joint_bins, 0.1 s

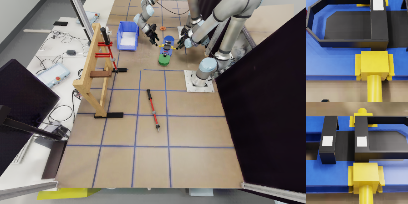R joints 102 -61 95 -82 -73 198, 381 -75 70, -69 16 -71, 21 98 1, 87. L joints -154 -100 -143 -3 117 -45, 183 -33 70, 56 -13 -82, -22 -98 0, 88. Camera 453 1085 914, -2 -47 -88, -100 -1 3

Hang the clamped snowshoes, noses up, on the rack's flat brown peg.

128 128 127 129 128 128 254 128 129 128 127 128 128 255
